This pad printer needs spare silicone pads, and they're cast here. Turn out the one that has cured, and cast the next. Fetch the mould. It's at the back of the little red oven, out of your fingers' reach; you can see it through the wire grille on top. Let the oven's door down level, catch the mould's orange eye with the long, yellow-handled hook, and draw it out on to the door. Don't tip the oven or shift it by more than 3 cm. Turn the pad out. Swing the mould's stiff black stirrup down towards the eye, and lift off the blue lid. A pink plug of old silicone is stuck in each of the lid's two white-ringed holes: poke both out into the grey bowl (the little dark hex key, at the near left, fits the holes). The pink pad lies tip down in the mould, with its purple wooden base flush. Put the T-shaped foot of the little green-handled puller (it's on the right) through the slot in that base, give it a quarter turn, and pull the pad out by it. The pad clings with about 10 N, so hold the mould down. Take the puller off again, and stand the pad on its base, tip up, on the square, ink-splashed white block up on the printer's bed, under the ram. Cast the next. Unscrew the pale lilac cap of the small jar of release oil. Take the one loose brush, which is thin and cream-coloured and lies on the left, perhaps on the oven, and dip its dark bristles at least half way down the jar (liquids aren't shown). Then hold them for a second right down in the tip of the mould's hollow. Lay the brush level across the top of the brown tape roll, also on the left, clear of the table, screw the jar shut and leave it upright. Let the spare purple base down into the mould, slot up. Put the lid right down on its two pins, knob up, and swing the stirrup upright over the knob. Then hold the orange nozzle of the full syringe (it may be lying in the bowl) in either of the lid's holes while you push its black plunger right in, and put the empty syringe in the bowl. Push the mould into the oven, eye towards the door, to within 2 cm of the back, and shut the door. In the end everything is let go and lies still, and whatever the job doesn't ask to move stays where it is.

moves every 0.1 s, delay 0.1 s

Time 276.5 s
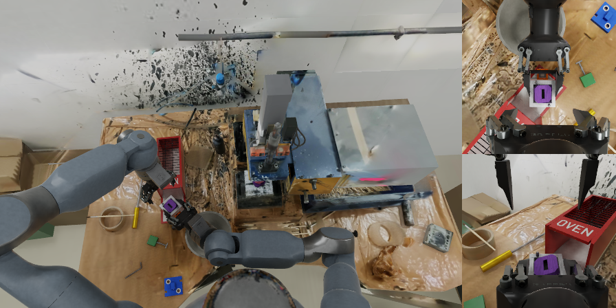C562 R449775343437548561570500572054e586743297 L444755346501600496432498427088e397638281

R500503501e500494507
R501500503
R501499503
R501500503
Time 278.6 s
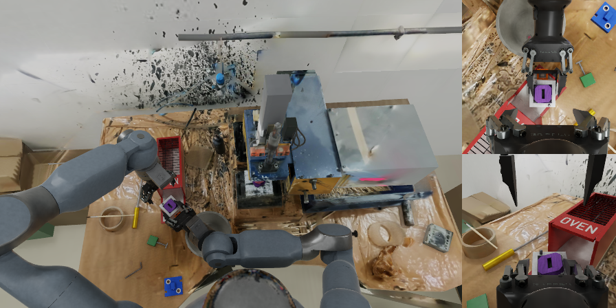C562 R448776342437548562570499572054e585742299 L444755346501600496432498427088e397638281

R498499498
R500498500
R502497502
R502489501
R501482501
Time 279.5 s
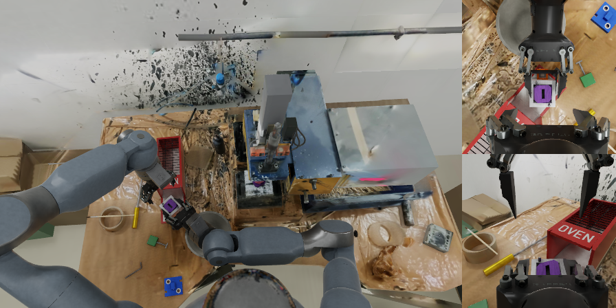C562 R448771342437548561570500572054e585739301 L444755346501600496432498427088e397638281

hold
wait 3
R498500498499499498500
R497502496498499497500
R495500496498500498500
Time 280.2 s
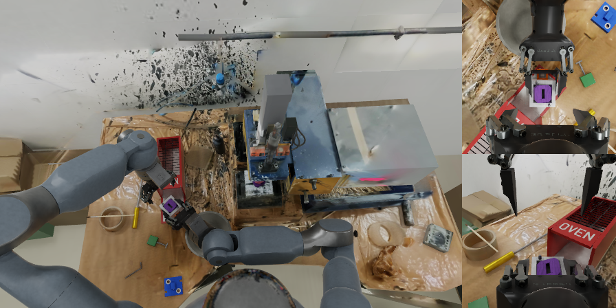C562 R448772341438550560569499572054e584739302 L444755346501600496432498427088e397638281

R496500498
R497501499e495493508
R498505498499500498500e495492509
R497504498
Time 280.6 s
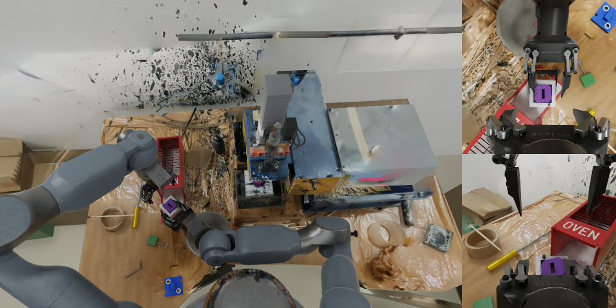C562 R447773340439552559569499572054e582738304 L444755346501600496432498427088e397638281

R497503499
R499504500
R499503499
R499503498e499495505
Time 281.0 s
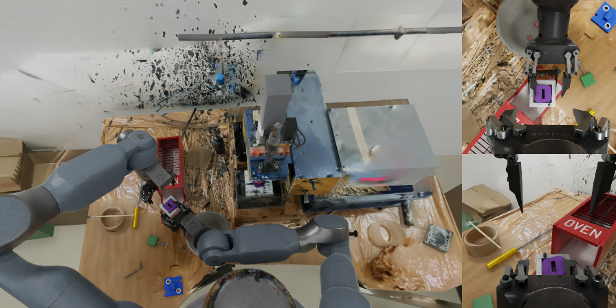C562 R446774341439553559569499572054e581737305 L444755346501600496432498427088e397638281

R499504499e499494506
R500503501
R500503500
R499503499
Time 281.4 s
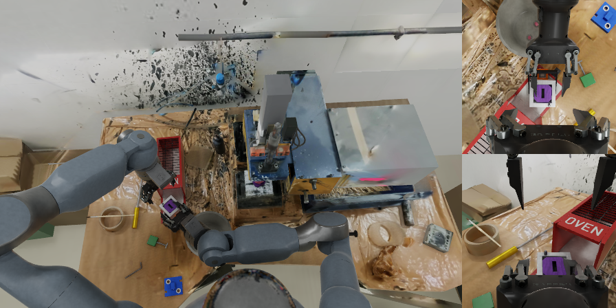C562 R446775340439553559569499572054e581736306 L444755346501600496432498427088e397638281

R499503500
R499503500
R499502499
R499501499
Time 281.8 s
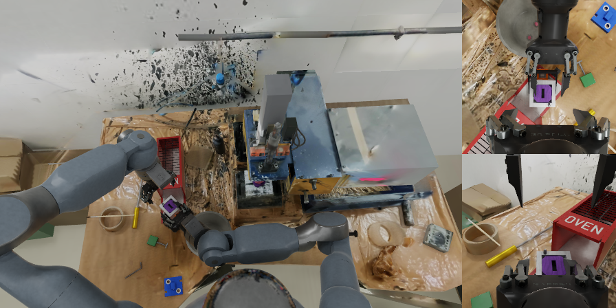C562 R446776341439553559569499572054e581736306 L444755346501600496432498427088e397638281

R499501498
R499501498
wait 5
R500483500499500500528
R500466500499500500528
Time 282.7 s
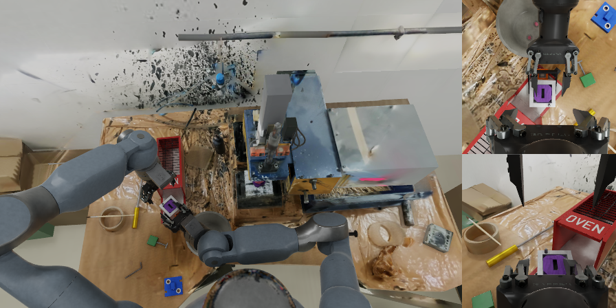C562 R447776339440555558569499572063e581735306 L444755346501600496432498427088e397638281

R498452502501500501519
R498454501501500501505
R498471500
R499488501e500493506
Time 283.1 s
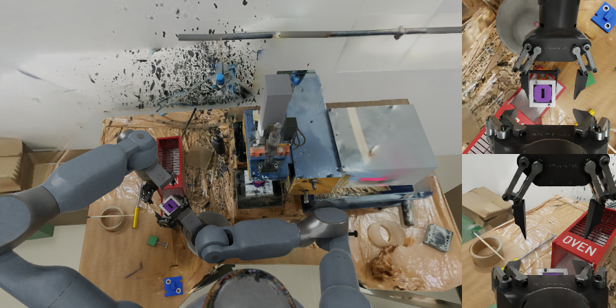C562 R446759340439553559570499572082e580733309 L444755346501600496432498427088e397638281

Re501494504
R501498501
hold
hold
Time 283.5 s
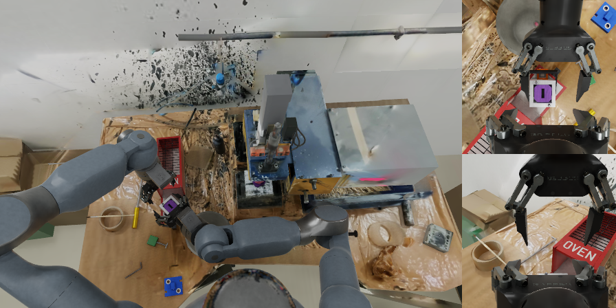C562 R446759340439553559569500572082e580732309 L444755346501600496432498427088e397638281

R500500500500499500500e502499500
R499501498500498502500e506502498
R498503495501496504500e510505494
R497507490500494505500e514509489
R496509485500492505500e517511486
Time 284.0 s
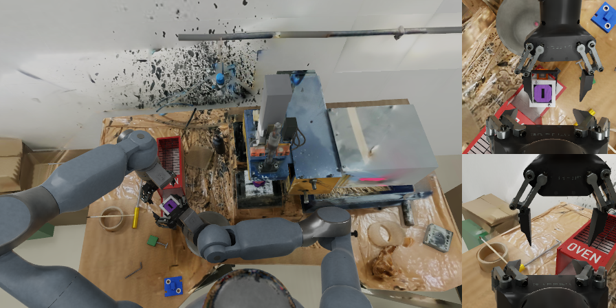C562 R444760338433549555564502576082e583733307 L444755346501600496432498427088e397638281

R496509481501490506500e521512483
R498510476501488507500e524512481
R501513470501486506500e526511478
R504515463502484505500e527511476
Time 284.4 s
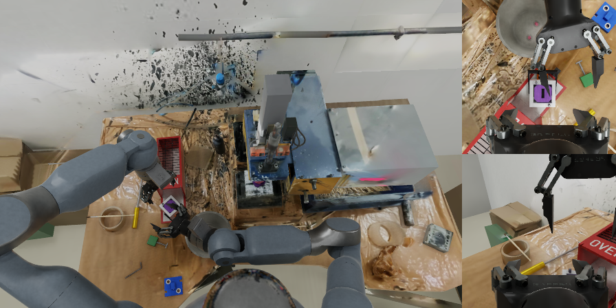C562 R442764327419541542548505587082e592738299 L444755346501600496432498427088e397638281

R507517457502483504500e527510475
R511521451502483502500e526508475
R514523447502482501500e525506475
R518525444502481500500e524504475
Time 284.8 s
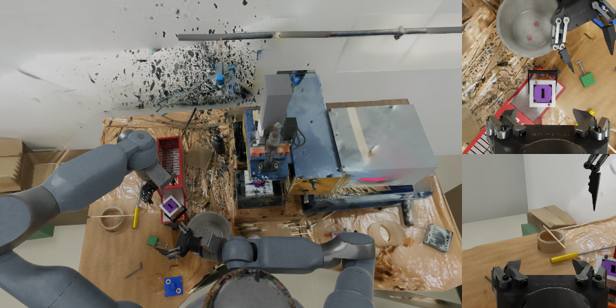C562 R444772307409536520523502597082e602741289 L444755346501600496432498427088e397638281

R522527445502482498500e523503476
R523526447501483497500e520501479
R523522453501485498500e517500482
R522519462501488498500e515499485
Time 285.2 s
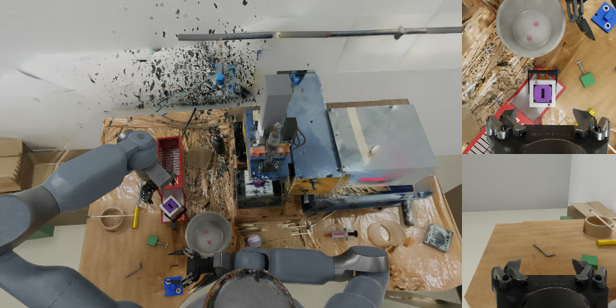C562 R453782284408538497497499600082e609742281 L444755346501600496432498427088e397638281

R517516471500491497500e510499489
R510509482500494498500e506500493
R505503494e503500497
R502500501
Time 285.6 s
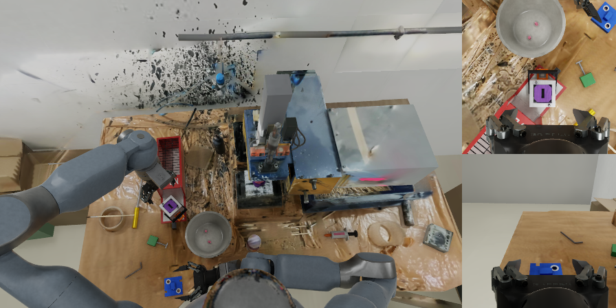C562 R457786276409540488487499599082e612742277 L444755346501600496432498427088e397638281

hold
hold
hold
hold
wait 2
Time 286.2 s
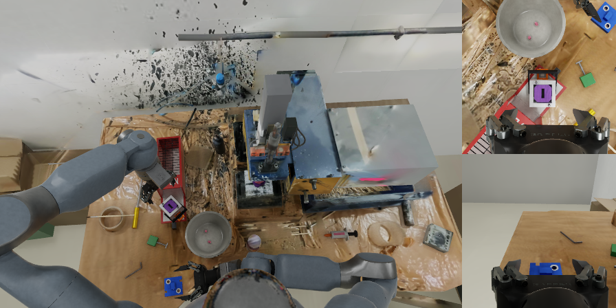C562 R457786276409540489487499599082e612742277 L444755346501600496432498427088e397638281

hold
R499509500
R497516500
R497518499
R498512498
R498509498
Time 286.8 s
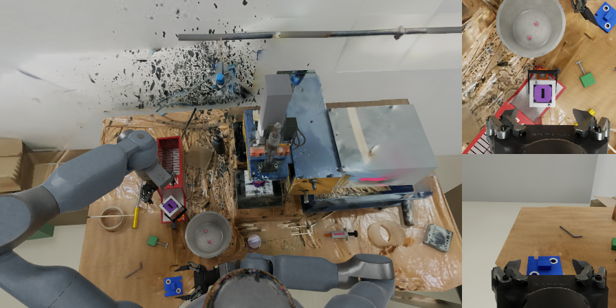C562 R457792277409541489487499599082e611743276 L444755346501600496432498427088e397638281

R496508498
R496508498
R497507498
R498506498
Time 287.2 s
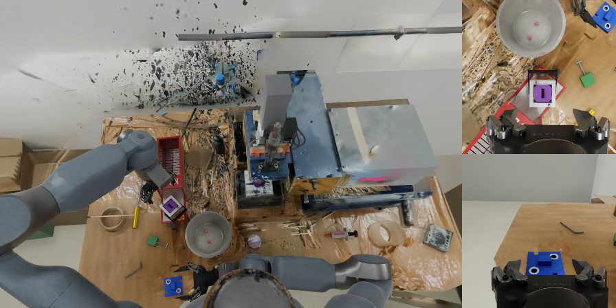C562 R456794276409541489487499599082e610744276 L444755346501600496432498427088e397638281

R497506498
R497506498
R498504498
R499502499
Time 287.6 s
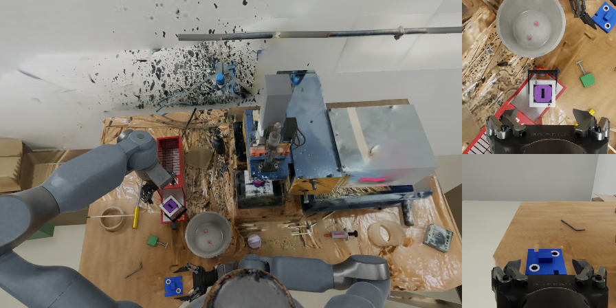C562 R455796276409541489487499599082e609745276 L444755346501600496432498427088e397638281

hold
hold
hold
R499500500500499500460
R499500500500499500460
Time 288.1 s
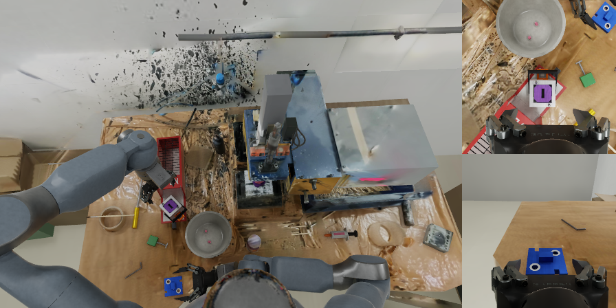C562 R455797276409541488487499599071e609745276 L444755346501600496432498427088e397638281

R500500500500500500460
R500500500500500500460
R500500500500500500460
R500500500500500500460
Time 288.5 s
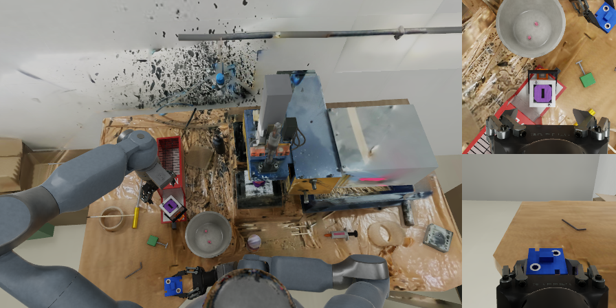C562 R455797276409541488487499599060e609745277 L444755346501600496432498427088e397638281

R500477500
R500454500
R498438502
R499438501
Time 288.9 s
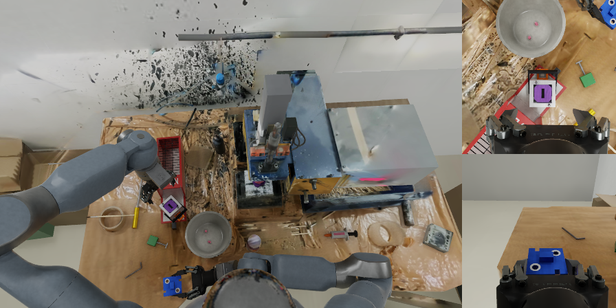C562 R455783276410542488487500599060e610743278 L444755346501600496432498427088e397638281

R499462500
R499485500
hold
hold
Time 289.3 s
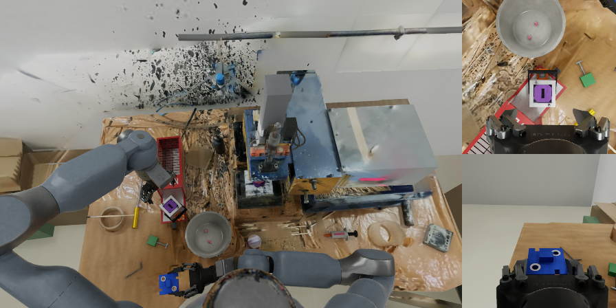C562 R454774276409540488486499599060e611741280 L444755346501600496432498427088e397638281

R499499504500501501490e500500500
R494497514500505501490e497501502
R488495527500510501490e493502505
R482492538500513502490e488504508
R481492547500516503490e485504510
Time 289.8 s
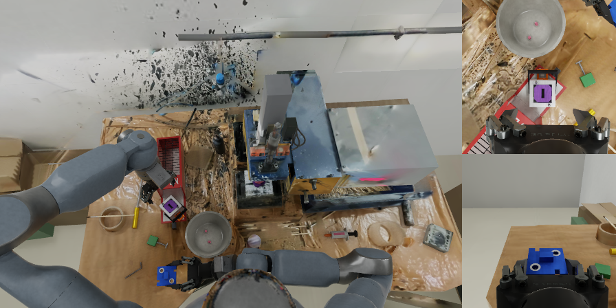C562 R450772286408539500500499600060e608742281 L444755346501600496432498427088e397638281

R482492556501518503490e483504512
R484492560500520502490e480504513
R487493563499522501490e478504514
R492494562500522500490e477503514
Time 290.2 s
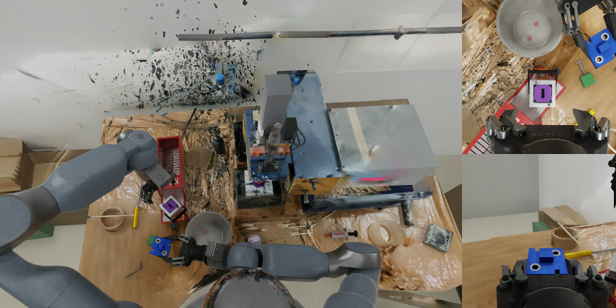C562 R445770311411536528530501595060e601744286 L444755346501600496432498427088e397638281

R497496559500521499490e478502513
R501498554499520499490e479501512
R504498548499519498490e480501511
R505498541500517498490e481500510
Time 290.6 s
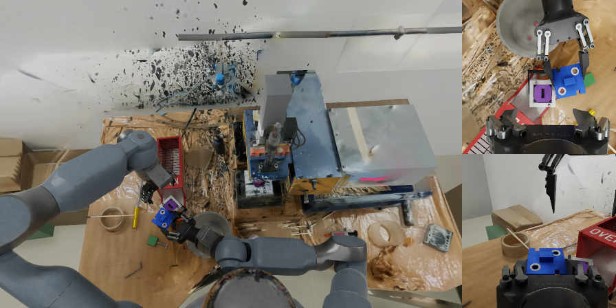C562 R447770333425539553558501582060e593745291 L444755346501600496432498427088e397638281

R505498532500513498490e485499509
R505500523499509498490e490499506
R503499513500505499490e494499504
R501498506e498499502
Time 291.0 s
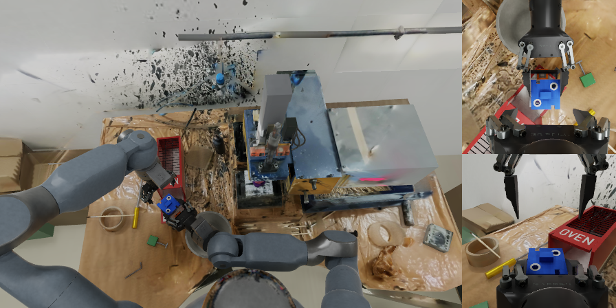C562 R449770342434541563569500572060e588745294 L444755346501600496432498427088e397638281

R500498502
hold
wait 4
R499502499
R500505499
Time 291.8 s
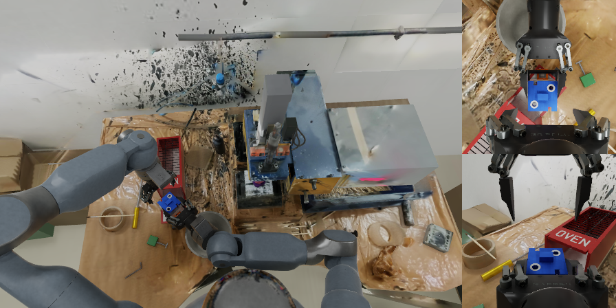C562 R449769343434541563569500572060e588744294 L444755346501600496432498427088e397638281

R500507499
R500508499
R501508499
R500508499
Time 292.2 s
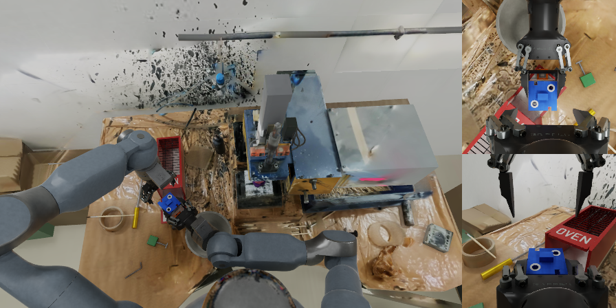C562 R449772343434540563569500572060e588745294 L444755346501600496432498427088e397638281

R500507499
R501506500
R500505499
R500505499
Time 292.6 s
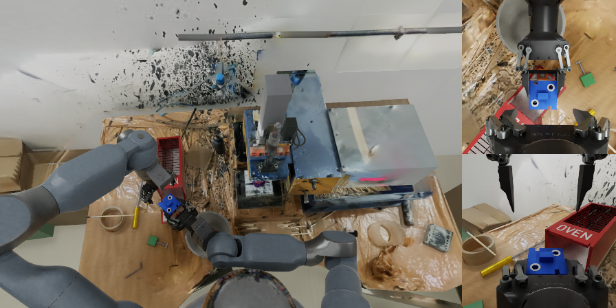C562 R449773343434541564569499572060e588745294 L444755346501600496432498427088e397638281

R500505499
R500504499
R500504499
R500505499
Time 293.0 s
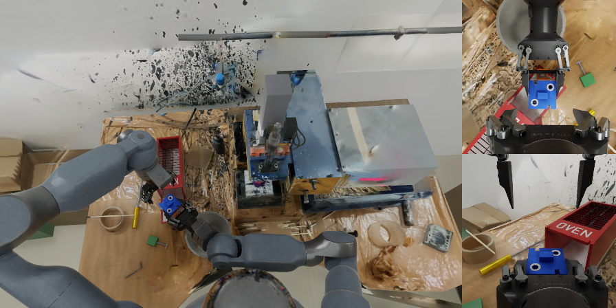C562 R449775343434541563569499572060e588745293 L444755346501600496432498427088e397638281

R500505499
R500505499
R500505499
R500505499
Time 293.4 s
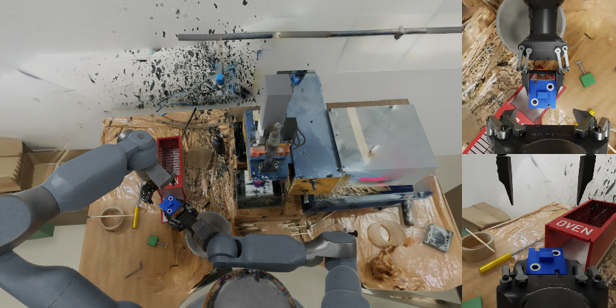C562 R449776343434541564569499572060e588745293 L444755346501600496432498427088e397638281

R500505499
R500505499
R500505499
R501505498
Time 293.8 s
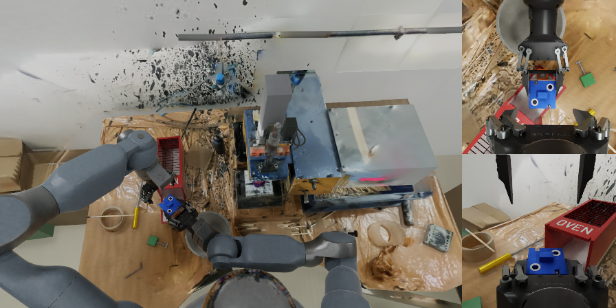C562 R449776343434540564569499572060e588745293 L444755346501600496432498427088e397638281

R501505498
R501505498
R501505498
R501505498
R501505498
R501504498
R500500500
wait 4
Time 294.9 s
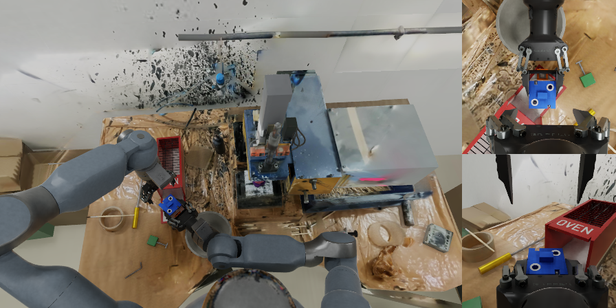C562 R449776343434540564569499572060e588745293 L444755346501600496432498427088e397638281

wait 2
R500500500501500501527
R500500500501500501527
R501500500500500500524
R501497502500501500508
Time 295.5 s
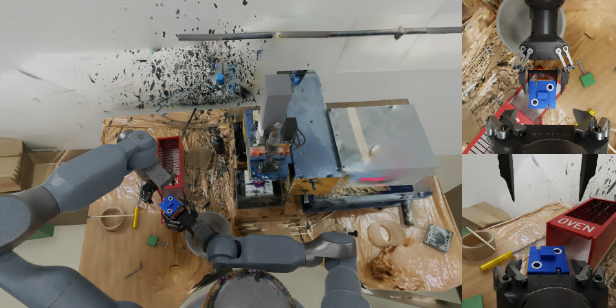C562 R449777342434541563569500572085e588746293 L444755346501600496432498427088e397638281

R500496502
R499495502
R506503495499500499500
R513508490498500497500
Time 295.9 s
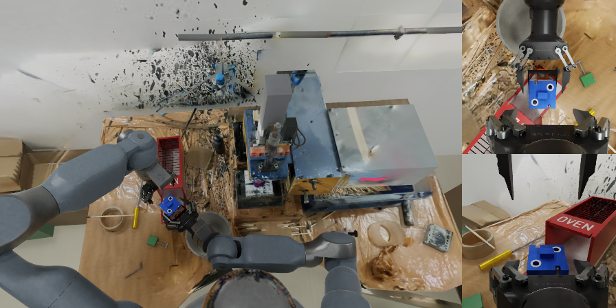C562 R450778342435542563569499572086e589746292 L444755346501600496432498427088e397638281

R514510489497500497500
R507504493
R506502496499500499500
R507503495
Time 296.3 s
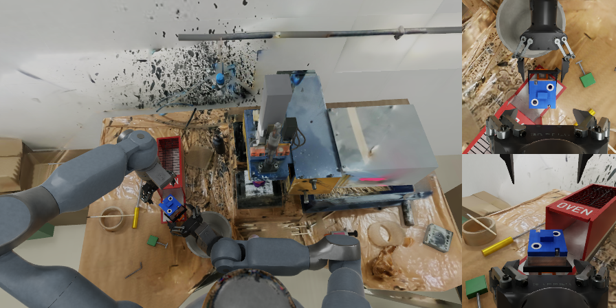C562 R454782338436547561569500572086e591746291 L444755346501600496432498427088e397638281

R507503495499500499500
R506502496
R504500498500501499500
R504501498
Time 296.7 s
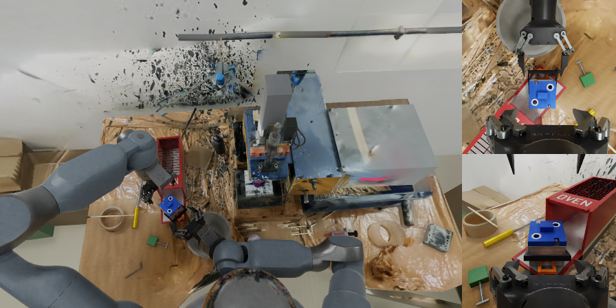C562 R457784336438550560569499572086e593746290 L444755346501600496432498427088e397638281

R502500496500500500500
R503500497499500500500e502496504
R504500499e503495505
R502497502
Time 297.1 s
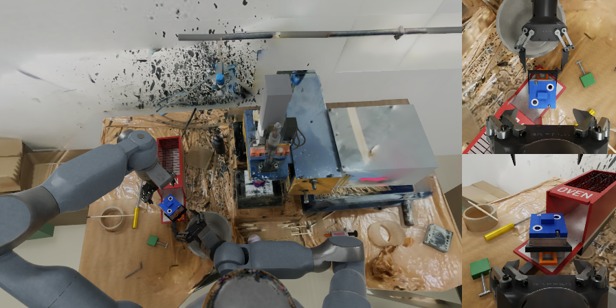C562 R458786334438552559569500572086e594745290 L444755346501600496432498427088e397638281

R501496502
R500496502
R500496503
R500496503
R500496503
R500496503
R500496503
R500496502
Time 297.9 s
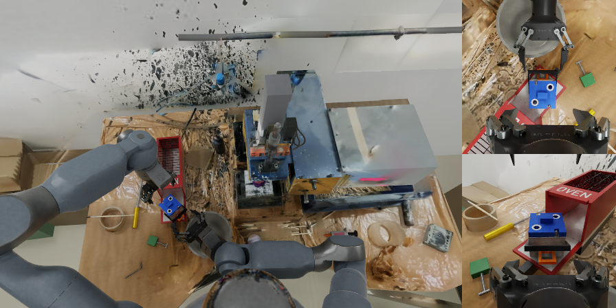C562 R458786334438551559569500572086e594745291 L444755346501600496432498427088e397638281

R500497501
hold
R500499501500500499460
R500499501500500499460
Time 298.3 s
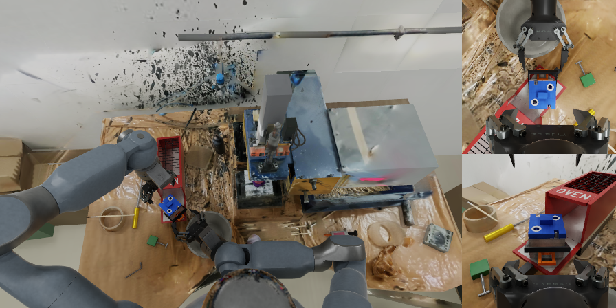C562 R458785334438552559569499572076e594745291 L444755346501600496432498427088e397638281

R499499501500500500460
R498499500500500501460
R498499500500500501460
R499499500500500500469
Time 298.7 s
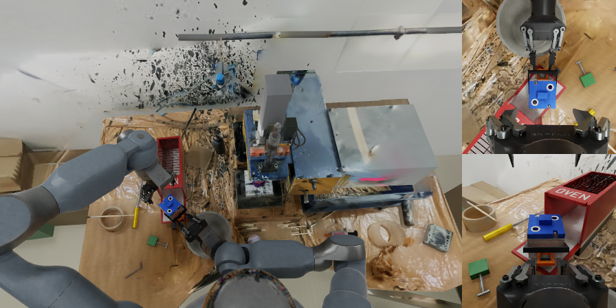C562 R458785334438551560569500572028e594744291 L444755346501600496432498427088e397638281

R499500500500500500474
R499500500500500500473
R499500500500500500473
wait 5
L507511494501499501500
L514523488
L518530480500501501500
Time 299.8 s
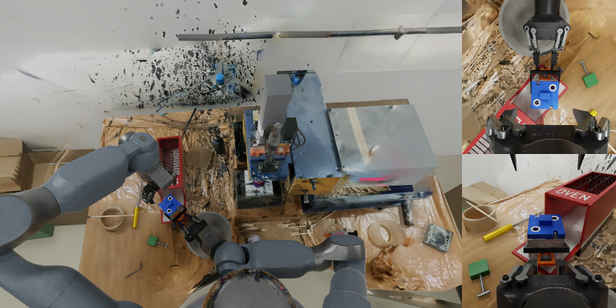C562 R458785334438551560569500572028e594745291 L447759344500600498433499426088e398638282

L510519486
L511518487
L514524488501500502500
L516528483
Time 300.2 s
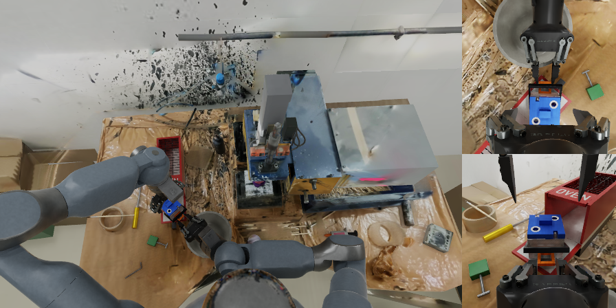C562 R458785334438551560569500572028e594745291 L451767340498600500433499426088e399640286

L511518487
L505516493
L503518497
L502518496
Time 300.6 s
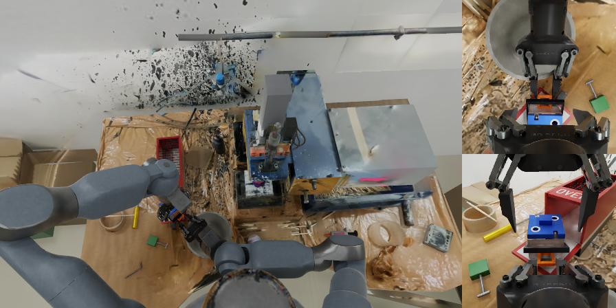C562 R458785334438551560569500572028e594745291 L455775336498600499432498426088e402643290

L501514498
L500511499
L500509499
L500508499
